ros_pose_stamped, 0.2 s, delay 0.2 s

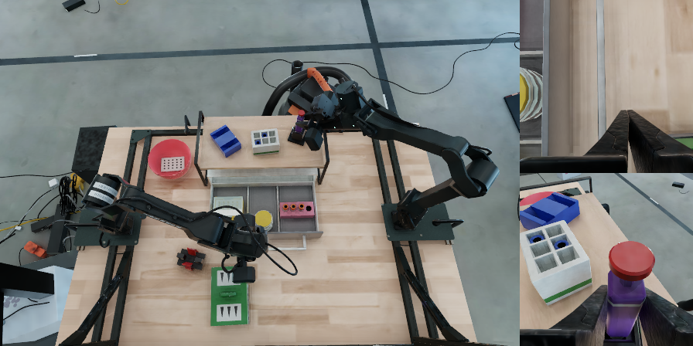R 261 -125 236, 35 78 -51, 91 -41 0, 20. L -108 24 101, -1 -42 -91, -100 1 1, 0. Camera -291 -10 1029, 43 2 -90, -2 -100 -3
right_pose: {position: {x: 0.2607, y: -0.1251, z: 0.2356}, orientation: {x: -0.730, y: -0.470, z: -0.416, w: 0.270}}
right_gripper: {position: 0.0199}
left_pose: {position: {x: -0.1079, y: 0.0242, z: 0.1015}, orientation: {x: 0.689, y: -0.692, z: 0.149, w: 0.156}}
left_gripper: {position: 0.0000}

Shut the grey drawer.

right_pose: {position: {x: 0.2600, y: -0.1249, z: 0.2312}, orientation: {x: -0.730, y: -0.472, z: -0.413, w: 0.270}}
right_gripper: {position: 0.0000}
left_pose: {position: {x: -0.1078, y: 0.0241, z: 0.1016}, orientation: {x: 0.689, y: -0.692, z: 0.149, w: 0.156}}
